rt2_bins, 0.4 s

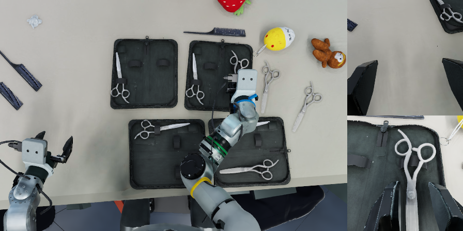R 402 -244 32, 80 -14 -58, -12 -99 7, 34. L 267 273 92, 81 -22 -54, -26 -97 0, 70. Camera 152 -9 845, 19 -4 -98, -9 -100 2

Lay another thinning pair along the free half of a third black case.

0 113 99 145 128 132 108 148 128 128 128 128 128 128 36
